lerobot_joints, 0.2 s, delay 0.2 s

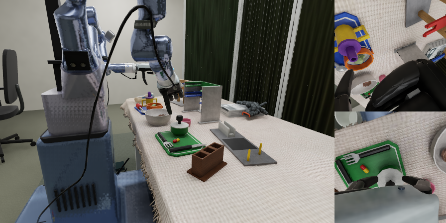R joints 49 -62 -8 -102 -109 49 -20, 291 -163 102, 5 -2 -100, 24 97 -1, 43, tips -11 66 133, -10 130 139, -16 85 83, -34 84 78, -53 89 76. L joints -9 -76 -6 -102 85 83 21, 341 317 169, 40 -54 -74, 89 5 45, 104, tips 19 35 127, 20 156 135, 23 85 77, 39 86 69, 57 92 62. Camera 102 -782 286, 27 92 -28, 96 -28 0
{"right_j1.pos": 49.3, "right_j2.pos": -62.1, "right_j3.pos": -8.5, "right_j4.pos": -102.4, "right_j5.pos": -108.6, "right_j6.pos": 48.9, "right_j7.pos": -19.7, "right_grip.pos": 42, "right_thumb_x.pos": -10.7, "right_thumb_y.pos": 65.5, "right_thumb_z.pos": 132.7, "right_index_x.pos": -10.0, "right_index_y.pos": 129.8, "right_index_z.pos": 139.1, "right_middle_x.pos": -16.4, "right_middle_y.pos": 84.8, "right_middle_z.pos": 83.2, "right_ring_x.pos": -34.2, "right_ring_y.pos": 83.9, "right_ring_z.pos": 78.3, "right_little_x.pos": -53.4, "right_little_y.pos": 89.2, "right_little_z.pos": 75.6, "left_j1.pos": -9.0, "left_j2.pos": -75.5, "left_j3.pos": -5.7, "left_j4.pos": -101.9, "left_j5.pos": 85.3, "left_j6.pos": 82.6, "left_j7.pos": 20.7, "left_grip.pos": 100, "left_thumb_x.pos": 19.5, "left_thumb_y.pos": 35.2, "left_thumb_z.pos": 126.9, "left_index_x.pos": 19.9, "left_index_y.pos": 155.5, "left_index_z.pos": 135.3, "left_middle_x.pos": 22.6, "left_middle_y.pos": 85.0, "left_middle_z.pos": 77.3, "left_ring_x.pos": 39.1, "left_ring_y.pos": 86.3, "left_ring_z.pos": 69.1, "left_little_x.pos": 56.6, "left_little_y.pos": 92.4, "left_little_z.pos": 62.4}

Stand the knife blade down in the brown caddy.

{"right_j1.pos": 46.0, "right_j2.pos": -63.0, "right_j3.pos": -14.9, "right_j4.pos": -86.9, "right_j5.pos": -124.2, "right_j6.pos": 62.3, "right_j7.pos": -15.3, "right_grip.pos": 33, "right_thumb_x.pos": -10.8, "right_thumb_y.pos": 68.4, "right_thumb_z.pos": 132.2, "right_index_x.pos": -9.9, "right_index_y.pos": 126.8, "right_index_z.pos": 138.6, "right_middle_x.pos": -16.4, "right_middle_y.pos": 84.8, "right_middle_z.pos": 83.3, "right_ring_x.pos": -34.2, "right_ring_y.pos": 83.9, "right_ring_z.pos": 78.3, "right_little_x.pos": -53.4, "right_little_y.pos": 89.1, "right_little_z.pos": 75.6, "left_j1.pos": -9.0, "left_j2.pos": -75.5, "left_j3.pos": -5.7, "left_j4.pos": -101.9, "left_j5.pos": 85.3, "left_j6.pos": 82.6, "left_j7.pos": 20.7, "left_grip.pos": 100, "left_thumb_x.pos": 19.5, "left_thumb_y.pos": 35.2, "left_thumb_z.pos": 126.9, "left_index_x.pos": 19.9, "left_index_y.pos": 155.5, "left_index_z.pos": 135.3, "left_middle_x.pos": 22.6, "left_middle_y.pos": 85.0, "left_middle_z.pos": 77.3, "left_ring_x.pos": 39.1, "left_ring_y.pos": 86.3, "left_ring_z.pos": 69.1, "left_little_x.pos": 56.6, "left_little_y.pos": 92.4, "left_little_z.pos": 62.4}
